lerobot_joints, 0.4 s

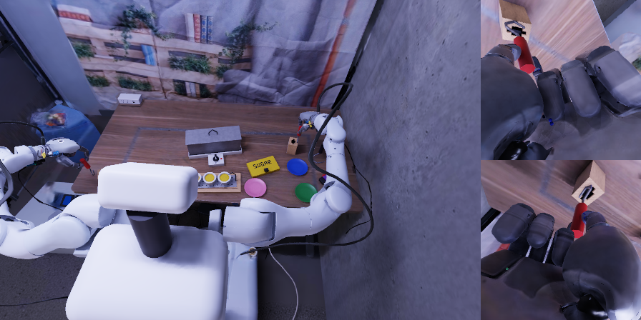R joints -23 -61 -22 -76 -25 15 40, 664 -422 189, 7 7 -100, -98 18 -6, 17, tips -46 -151 237, -44 -175 237, -19 -135 144, 4 -133 147, 21 -137 140. L joints 84 61 -47 -71 25 -66 -33, 359 564 192, 4 9 -100, 100 -6 4, 15, tips -77 155 214, -79 182 216, -35 142 114, -14 141 109, 7 145 107. Camera -238 -211 1100, 60 6 -80, 10 -100 0
{"right_j1.pos": -23.3, "right_j2.pos": -61.2, "right_j3.pos": -21.7, "right_j4.pos": -76.3, "right_j5.pos": -24.7, "right_j6.pos": 15.5, "right_j7.pos": 39.8, "right_grip.pos": 18, "right_thumb_x.pos": -46.5, "right_thumb_y.pos": -151.2, "right_thumb_z.pos": 236.9, "right_index_x.pos": -44.3, "right_index_y.pos": -175.5, "right_index_z.pos": 236.9, "right_middle_x.pos": -18.8, "right_middle_y.pos": -135.2, "right_middle_z.pos": 143.6, "right_ring_x.pos": 4.3, "right_ring_y.pos": -133.0, "right_ring_z.pos": 146.5, "right_little_x.pos": 21.1, "right_little_y.pos": -137.0, "right_little_z.pos": 139.8, "left_j1.pos": 84.4, "left_j2.pos": 61.3, "left_j3.pos": -46.7, "left_j4.pos": -70.9, "left_j5.pos": 24.8, "left_j6.pos": -66.3, "left_j7.pos": -33.1, "left_grip.pos": 16, "left_thumb_x.pos": -76.8, "left_thumb_y.pos": 154.6, "left_thumb_z.pos": 213.9, "left_index_x.pos": -78.9, "left_index_y.pos": 181.7, "left_index_z.pos": 216.0, "left_middle_x.pos": -35.1, "left_middle_y.pos": 141.5, "left_middle_z.pos": 113.5, "left_ring_x.pos": -13.7, "left_ring_y.pos": 141.5, "left_ring_z.pos": 109.5, "left_little_x.pos": 7.2, "left_little_y.pos": 145.1, "left_little_z.pos": 107.0}

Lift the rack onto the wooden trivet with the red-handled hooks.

{"right_j1.pos": -20.0, "right_j2.pos": -58.1, "right_j3.pos": -23.6, "right_j4.pos": -74.7, "right_j5.pos": -26.6, "right_j6.pos": 13.5, "right_j7.pos": 41.0, "right_grip.pos": 9, "right_thumb_x.pos": -46.4, "right_thumb_y.pos": -151.1, "right_thumb_z.pos": 237.0, "right_index_x.pos": -44.6, "right_index_y.pos": -176.2, "right_index_z.pos": 237.2, "right_middle_x.pos": -18.8, "right_middle_y.pos": -135.2, "right_middle_z.pos": 143.6, "right_ring_x.pos": 4.3, "right_ring_y.pos": -133.0, "right_ring_z.pos": 146.5, "right_little_x.pos": 21.1, "right_little_y.pos": -137.0, "right_little_z.pos": 139.8, "left_j1.pos": 83.6, "left_j2.pos": 61.3, "left_j3.pos": -44.2, "left_j4.pos": -74.5, "left_j5.pos": 24.8, "left_j6.pos": -62.6, "left_j7.pos": -33.1, "left_grip.pos": 9, "left_thumb_x.pos": -76.7, "left_thumb_y.pos": 154.4, "left_thumb_z.pos": 214.0, "left_index_x.pos": -78.7, "left_index_y.pos": 181.1, "left_index_z.pos": 215.8, "left_middle_x.pos": -35.1, "left_middle_y.pos": 141.6, "left_middle_z.pos": 113.5, "left_ring_x.pos": -13.7, "left_ring_y.pos": 141.5, "left_ring_z.pos": 109.5, "left_little_x.pos": 7.2, "left_little_y.pos": 145.1, "left_little_z.pos": 107.0}
